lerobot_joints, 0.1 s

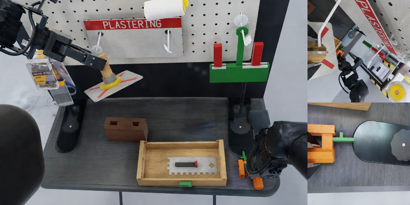R joints -39 -45 62 -65 -83 49 -17, 449 -363 18, 24 1 -97, 6 -100 0, 24. L joints -74 32 -61 -75 70 66 -39, 540 32 391, 1 -81 -59, -78 -38 49, 32. Camera 9 -202 883, 63 14 -76, 8 -99 -12
{"right_j1.pos": -38.6, "right_j2.pos": -45.4, "right_j3.pos": 61.6, "right_j4.pos": -65.2, "right_j5.pos": -83.0, "right_j6.pos": 48.7, "right_j7.pos": -17.3, "right_grip.pos": 22, "left_j1.pos": -74.4, "left_j2.pos": 31.7, "left_j3.pos": -61.2, "left_j4.pos": -74.9, "left_j5.pos": 70.2, "left_j6.pos": 66.2, "left_j7.pos": -39.1, "left_grip.pos": 30}

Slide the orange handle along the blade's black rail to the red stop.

{"right_j1.pos": -38.6, "right_j2.pos": -45.4, "right_j3.pos": 61.6, "right_j4.pos": -65.2, "right_j5.pos": -83.0, "right_j6.pos": 48.7, "right_j7.pos": -17.3, "right_grip.pos": 10, "left_j1.pos": -74.4, "left_j2.pos": 31.7, "left_j3.pos": -61.2, "left_j4.pos": -74.9, "left_j5.pos": 70.2, "left_j6.pos": 66.2, "left_j7.pos": -39.1, "left_grip.pos": 17}
